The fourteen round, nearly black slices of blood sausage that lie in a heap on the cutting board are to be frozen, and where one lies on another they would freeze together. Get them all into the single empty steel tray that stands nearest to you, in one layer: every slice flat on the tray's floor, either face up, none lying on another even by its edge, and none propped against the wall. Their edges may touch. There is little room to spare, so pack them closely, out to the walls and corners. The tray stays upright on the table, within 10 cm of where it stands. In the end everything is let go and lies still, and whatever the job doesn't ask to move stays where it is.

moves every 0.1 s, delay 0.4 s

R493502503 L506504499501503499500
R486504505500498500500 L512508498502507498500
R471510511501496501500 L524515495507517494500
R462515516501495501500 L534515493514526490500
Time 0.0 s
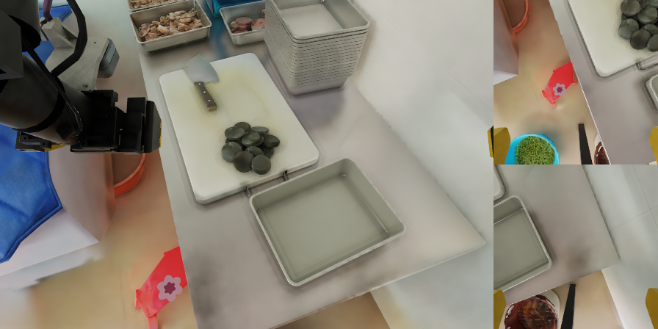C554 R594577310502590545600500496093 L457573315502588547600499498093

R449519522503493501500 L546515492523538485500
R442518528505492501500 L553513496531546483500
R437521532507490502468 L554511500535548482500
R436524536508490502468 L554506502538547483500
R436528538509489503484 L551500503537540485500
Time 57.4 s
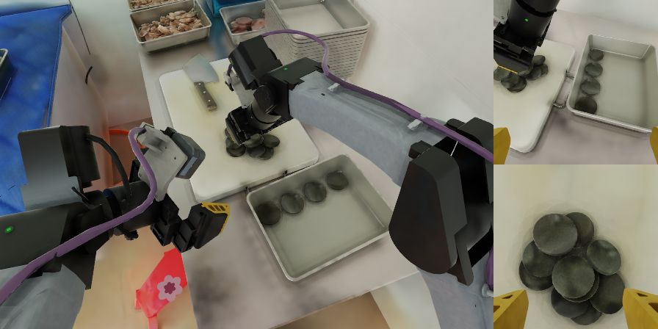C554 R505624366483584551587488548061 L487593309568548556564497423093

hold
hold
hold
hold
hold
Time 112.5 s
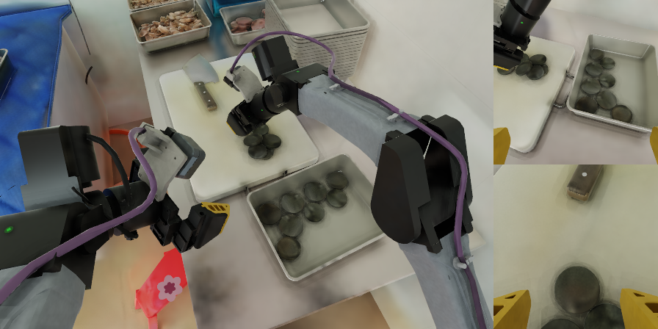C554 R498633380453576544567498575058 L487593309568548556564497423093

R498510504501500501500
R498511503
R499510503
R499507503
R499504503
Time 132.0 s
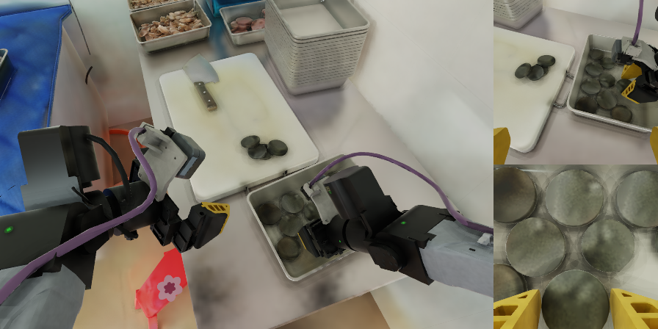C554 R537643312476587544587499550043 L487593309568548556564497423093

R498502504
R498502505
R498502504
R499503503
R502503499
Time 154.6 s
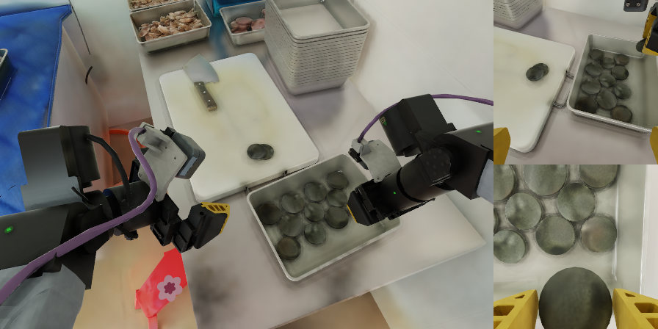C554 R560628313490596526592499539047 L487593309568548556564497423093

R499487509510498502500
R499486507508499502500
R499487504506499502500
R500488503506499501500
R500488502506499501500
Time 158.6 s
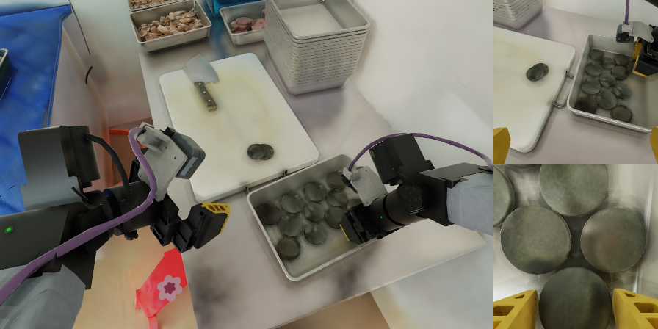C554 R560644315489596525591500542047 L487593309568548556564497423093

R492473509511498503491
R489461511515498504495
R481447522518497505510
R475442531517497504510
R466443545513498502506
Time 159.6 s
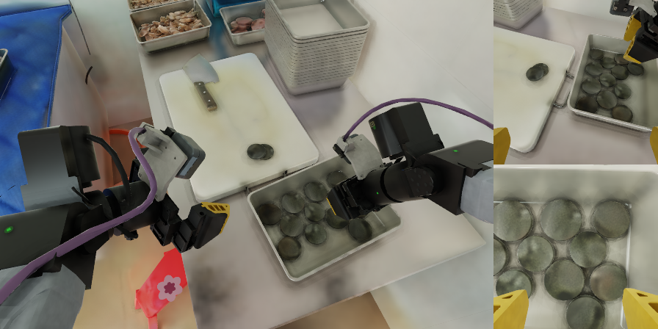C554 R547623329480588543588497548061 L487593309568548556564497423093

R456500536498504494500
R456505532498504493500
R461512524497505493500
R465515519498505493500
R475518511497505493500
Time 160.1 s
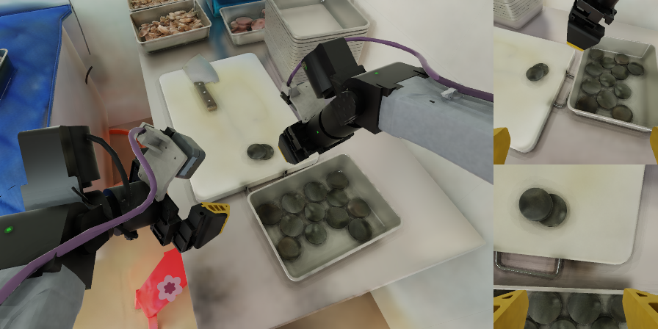C554 R525618350481589542586495550061 L487593309568548556564497423093

R481519508498505493500
R492518504498504494500
R500516501498504494500
R505509500499504495500
R504503502500504496500
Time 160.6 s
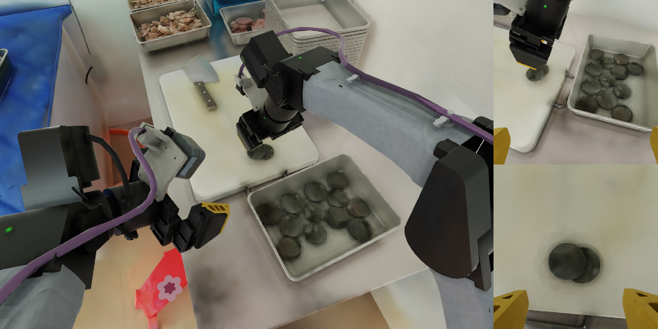C554 R508624359485591539586493550061 L487593309568548556564497423093

R503500503501503497500
R502500503501503497500
R503501502501503497500
R503501502501503497500
R502501501501502498500
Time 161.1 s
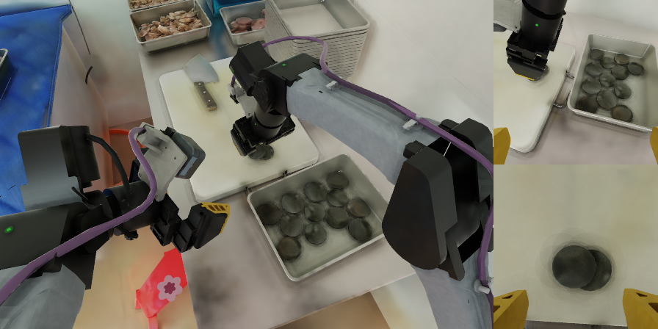C554 R508628359488592536587492549061 L487593309568548556564497423093

hold
hold
hold
hold
hold
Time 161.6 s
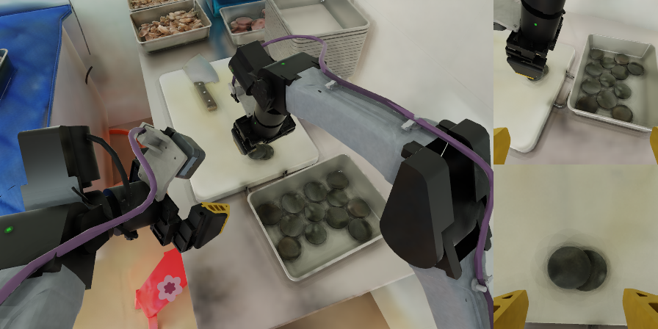C554 R509628359491592537587490547061 L487593309568548556564497423093

hold
R500506504500500501495
R499511507499501502495
R497518509498500503500
R495523512498500505500
R495521510498500505500
R495517509499500505500
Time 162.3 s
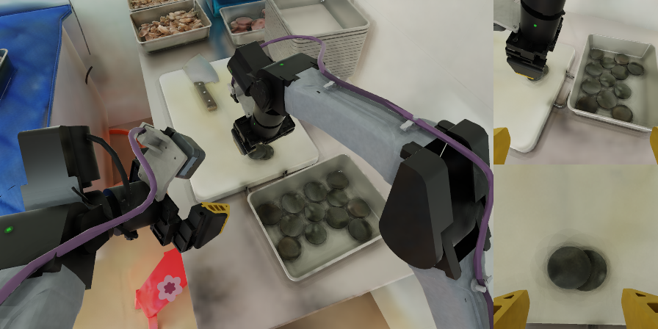C554 R509630359492593536587489547057 L487593309568548556564497423093

R496512508499500505500
R497510508500500505500
R498508507500500505500
R498507507500500504500
R499506506500500504500
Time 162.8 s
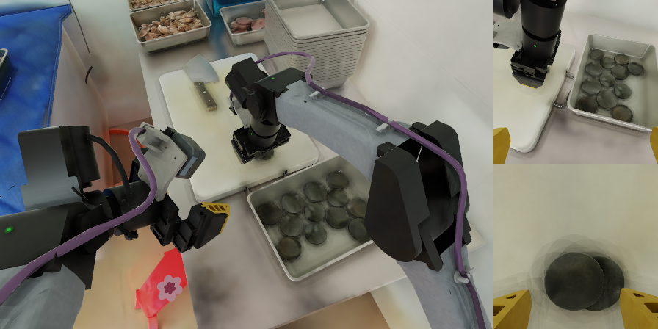C554 R508639359493594532587490548057 L487593309568548556564497423093

R500505505499500504500
R499503505500500504500
R499502505500500504500
R499501506500500504500
R500502505500500503500
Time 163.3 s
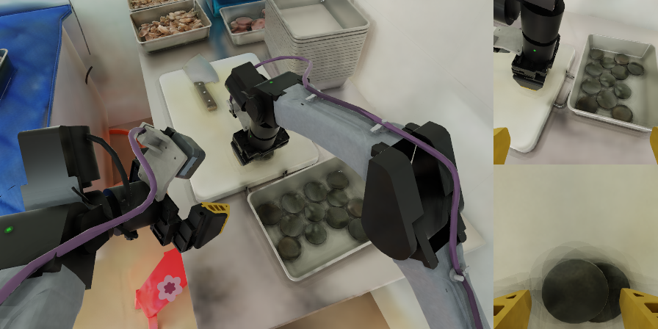C554 R508641360493594532587490548057 L487593309568548556564497423093

R500502503
hold
R498500499
R499501498
R500501498
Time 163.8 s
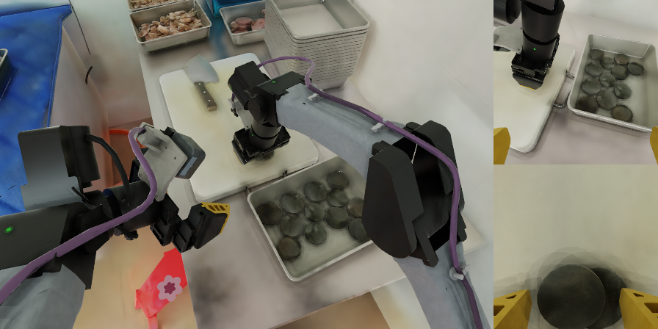C554 R508641361491594532588493547057 L487593309568548556564497423093

hold
R500501498
hold
R501501499
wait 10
R500501499500500500481
R500501499500500500481
R500494499501500501490
R500486501502500502495
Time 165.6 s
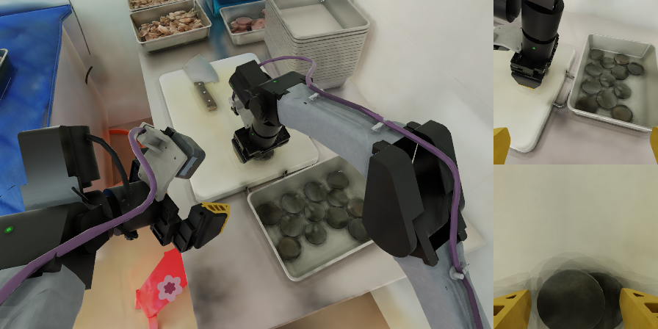C554 R508641362490594533588493547057 L487593309568548556564497423093

R499468502505500504495
R498449503509500506495
R501432485508500506505
R505415468507501507500
R514416449502502506500
R518428434498502504500
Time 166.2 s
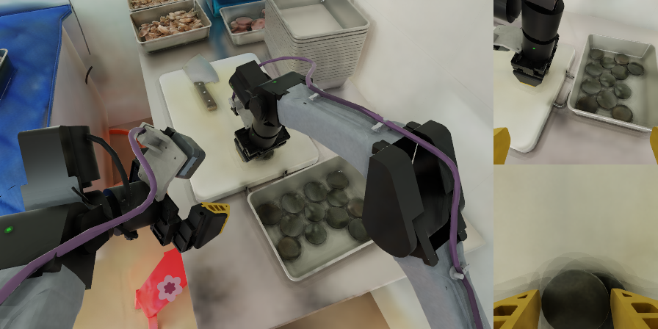C554 R508641361490594532588493547044 L487593309568548556564497423093

R525453423492503501500
R530473418488504498500
R534485418486505497500
R535488419487505497500
R535491423491505499500
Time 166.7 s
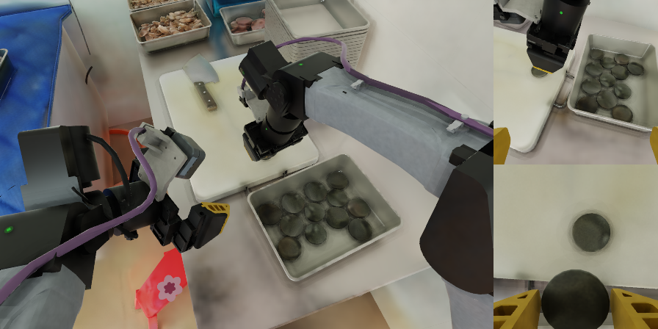C554 R514621343488594531588496548044 L487593309568548556564497423093

R535495427493505500500
R526502444499504504500
R516508462504504507500
R506509480508503509500
R497506493511503511500
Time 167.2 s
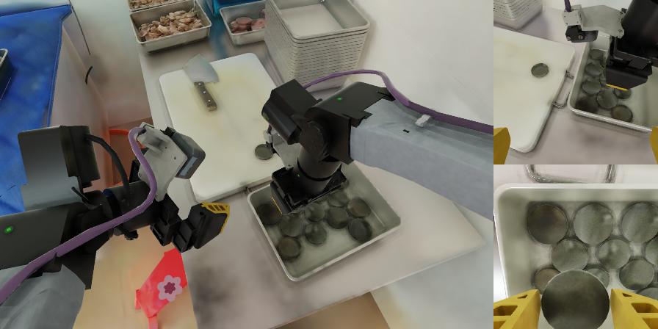C554 R529624312496599513589497546044 L487593309568548556564497423093

R491499502512502511500
R490494505511502510500
R490489506510502509500
R491487506508502508500
R492485505507502507500
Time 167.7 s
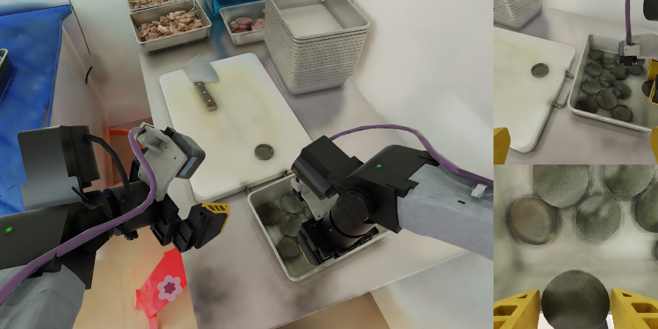C554 R537633299495599512590499544044 L487593309568548556564497423093

R493485504506501506500
R494485503505501505500
R494485503505501505500
R495487502505501505500
R496492502503501503500
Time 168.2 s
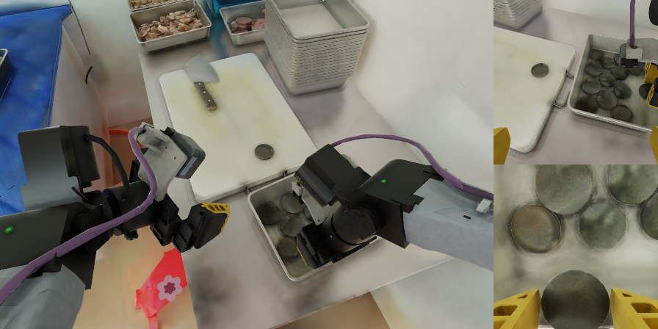C554 R536634300492598516590500544044 L487593309568548556564497423093

R498497501
hold
hold
hold
hold
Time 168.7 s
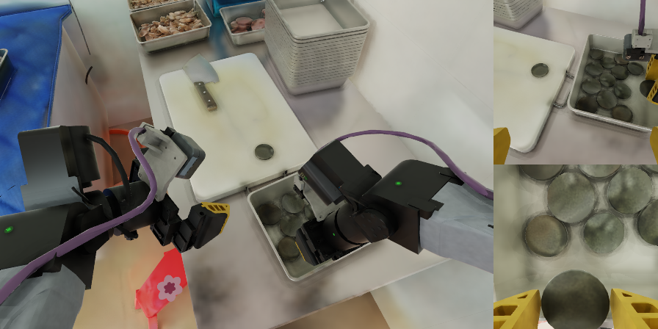C554 R534630300487597521590502543044 L487593309568548556564497423093

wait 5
R501509500498500498500
R501516500495501497500
R502528501493501494500
R502535501491501493500
R501534502492501494500
R501529503494501495500
R501520503496501497500
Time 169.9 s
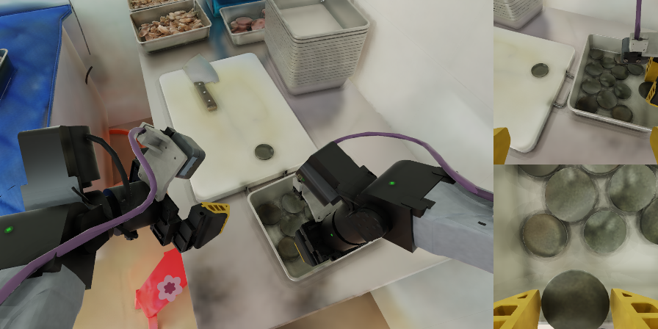C554 R534634300491598517591501542044 L487593309568548556564497423093

R501515503498501498500
R501508503
R501505502
R502504501
R503503500
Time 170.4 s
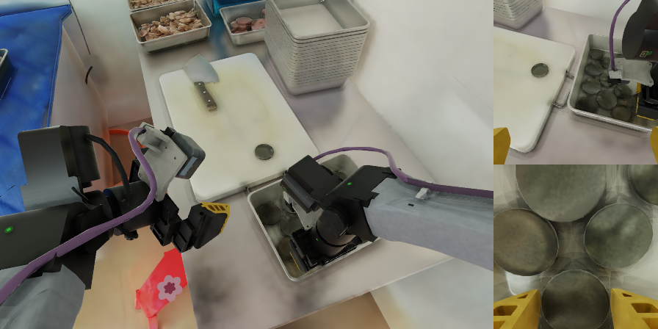C554 R535645300498600508591499542044 L487593309568548556564497423093

R503503500
R503503499
R503503499
R503502500
R502501500
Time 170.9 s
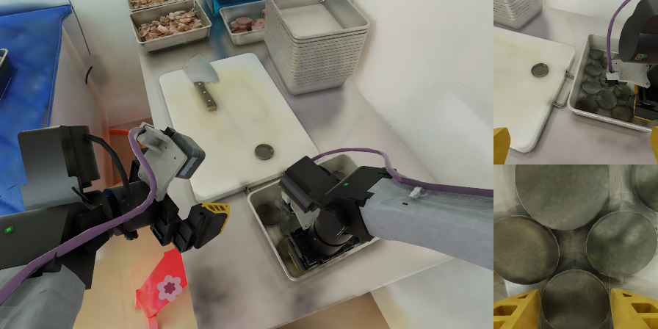C554 R534645300497600509591499542044 L487593309568548556564497423093

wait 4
R500500503501501501500
R499499506502501501500
R499499507503501501500
R498499507504500501500
R498499506503500501500
R499499505
R500499504502500500514
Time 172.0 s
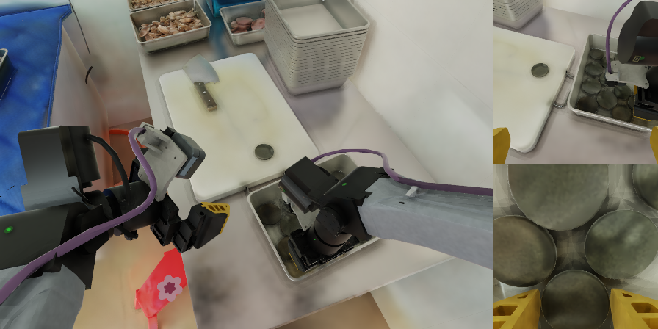C554 R534646300498600508591499542044 L487593309568548556564497423093

R500499503
R499494505503500501500
R499489506505500502491
R497476508509501505491
R496462511512501508495
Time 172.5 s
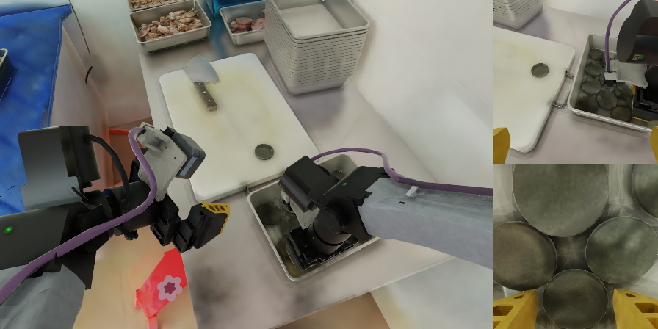C554 R534646301497599509591499542057 L487593309568548556564497423093

R490448523516501511513
R485441534517500512513
R477443552515499510507
R471446563513497507500
R469460570509495504500
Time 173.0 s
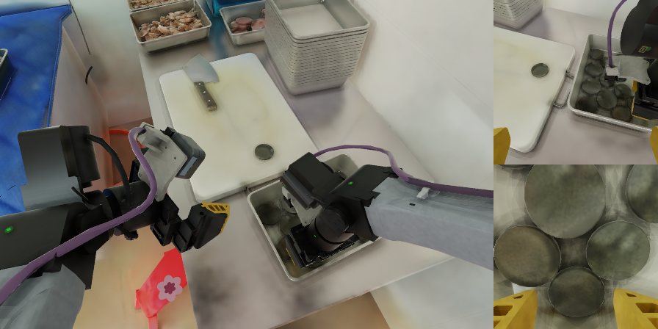C554 R532640303492598516591501541054 L487593309568548556564497423093

R472479569505494500500
R478493567503494498500
R481497567503493498500
R484501560503493498500
R487504553502493498500
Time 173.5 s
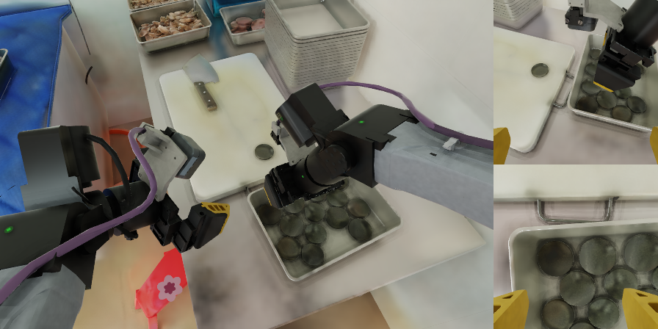C554 R520622330481592533591504540061 L487593309568548556564497423093

R492510539500493497500
R495513529499494497500
R498514514498495497500
R499513504497495498500
R499506499498496499500
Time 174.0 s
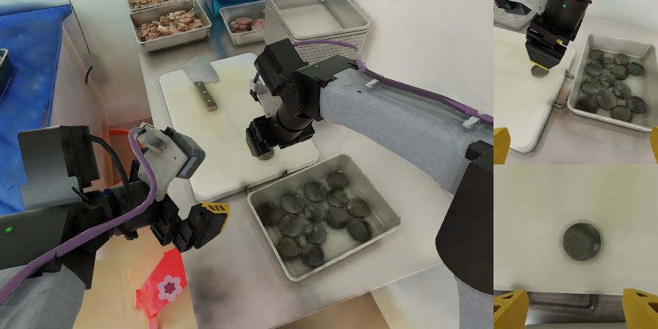C554 R514625358482591536590501543061 L487593309568548556564497423093

R498501500499496500500
R498498501500497500500
R499498501500497500500
R499498501500497500500
R499498501500497500500
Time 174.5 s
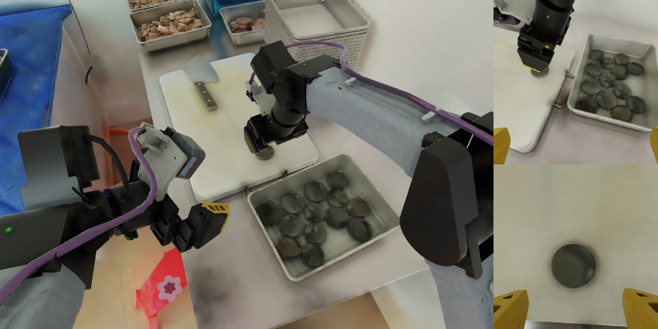C554 R514630360483593534589500545061 L487593309568548556564497423093

R499498501
hold
hold
hold
hold
hold
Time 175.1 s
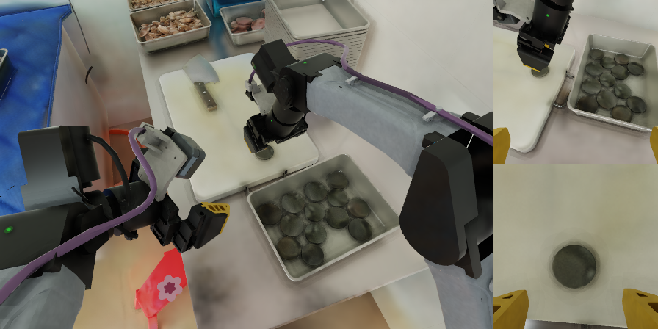C554 R513629360482593533588500547061 L487593309568548556564497423093

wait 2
R496505503501500499500
R493511504
R492519507502500498500
R492523508502500498500
R492522509503500498500
R493519508503500498500
